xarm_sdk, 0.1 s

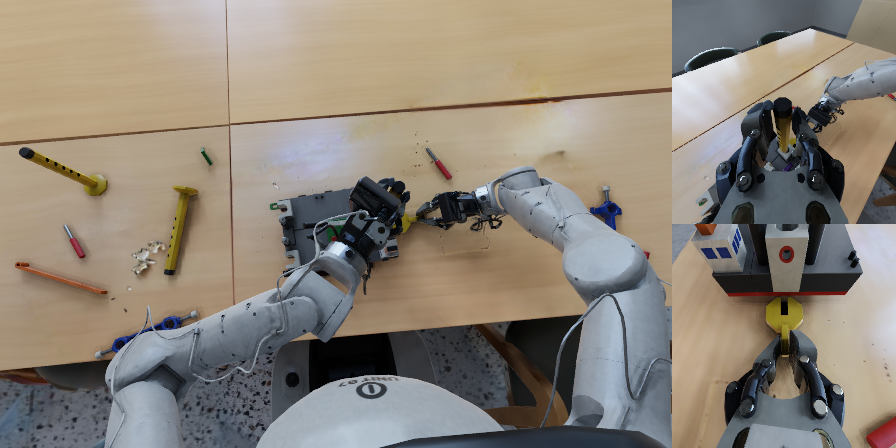R 419 -201 29, -7 89 -46, 100 8 1, 10. L 412 -92 308, 74 -64 -21, -66 -75 0, 23. Camera 238 32 909, 20 -2 -98, -9 -100 0
right.set_servo_cartesian([419.3, -201.5, 28.5, 179.3, -62.7, 95.0])
right.set_gripper_position(74)
left.set_servo_cartesian([412.3, -91.6, 307.9, 179.2, -77.8, -40.3])
left.set_gripper_position(164)

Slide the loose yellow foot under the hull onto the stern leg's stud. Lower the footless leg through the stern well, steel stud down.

right.set_servo_cartesian([419.2, -200.4, 28.8, 179.3, -62.7, 95.2])
right.set_gripper_position(0)
left.set_servo_cartesian([411.6, -94.3, 302.9, 176.3, -77.8, -37.0])
left.set_gripper_position(0)
